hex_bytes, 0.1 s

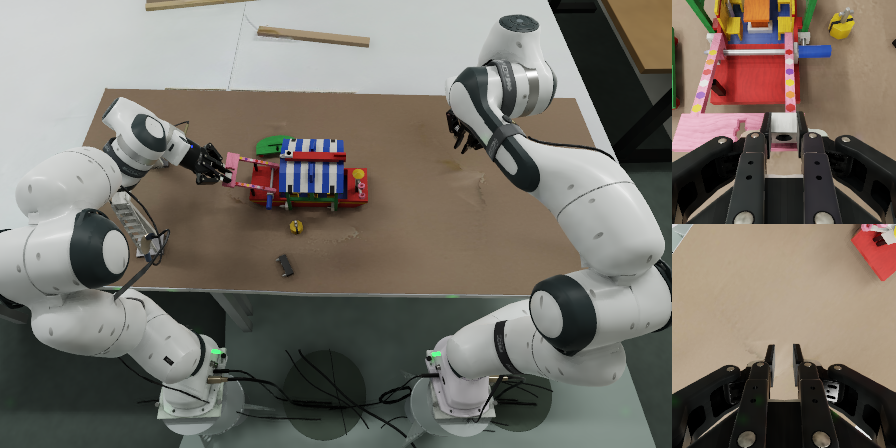R 331 806 639, 0 100 0, -70 0 71, 20. L -304 993 668, 62 78 -1, -2 0 -100, 23. Camera 1126, 2 89 46, 100 -2 0

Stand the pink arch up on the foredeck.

800800800800800800C708718037DA7FF722806FFF
